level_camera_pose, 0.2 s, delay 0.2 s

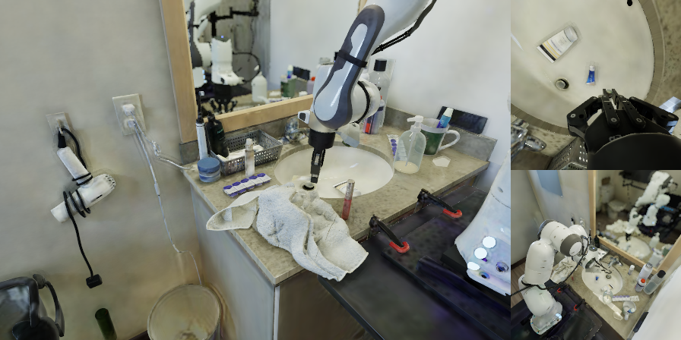R 181 506 797, -6 100 -1, -30 -3 -95, 17. Camera 503, -1 51 86, 100 1 0
R545626449494600499470497405017

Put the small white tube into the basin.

R546644451494600502465500406000
